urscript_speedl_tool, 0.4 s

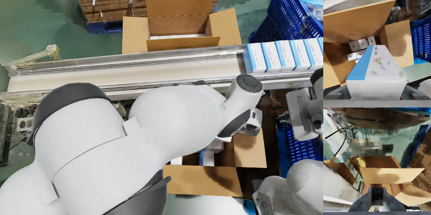R 479 871 266, -64 77 0, -2 -1 -100, 0. L 209 777 196, -1 98 -19, 95 -5 -30, 48. Camera 906, -3 94 35, 100 3 0

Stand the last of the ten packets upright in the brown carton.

speedl(in_tool([0.003, 0.003, 0.003, 0.00, 0.02, 0.00]), a=5) # right
rq_move(255) # right
speedl(in_tool([-0.061, -0.082, 0.057, -0.03, -0.25, -0.31]), a=5) # left
rq_move(108) # left
